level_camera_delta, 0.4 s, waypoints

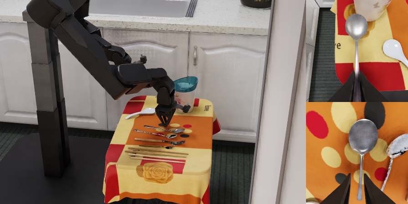R 57 1017 1785, 2 100 0, -36 1 -93, 22. L -65 953 2057, 57 81 -10, -17 0 -99, 9. Base. Camera 1052, 0 46 89, 100 0 0

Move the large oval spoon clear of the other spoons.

R497519497499501501499 L500500500500500500491 B500500500
